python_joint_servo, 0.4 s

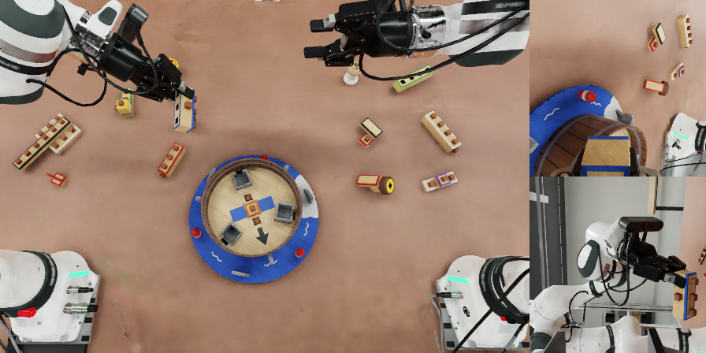R joints 16 2 7 -133 103 99 -49, 414 -76 400, -12 99 3, 5 4 -100, 67. L joints -10 -6 -13 -139 -64 120 25, 384 184 263, -19 -76 -62, -1 -63 78, 32. Camera 0 1 849, 32 1 -95, 1 -100 0
right.servo_j([0.277, 0.028, 0.120, -2.322, 1.795, 1.734, -0.860])
right.gripper.move(0.067)
left.servo_j([-0.167, -0.096, -0.230, -2.420, -1.118, 2.087, 0.430])
left.gripper.move(0.032)

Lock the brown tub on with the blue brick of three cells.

right.servo_j([0.311, 0.064, 0.152, -2.284, 1.852, 1.786, -0.875])
left.servo_j([-0.216, 0.059, -0.246, -2.251, -1.551, 1.952, 0.695])
left.gripper.move(0.000)
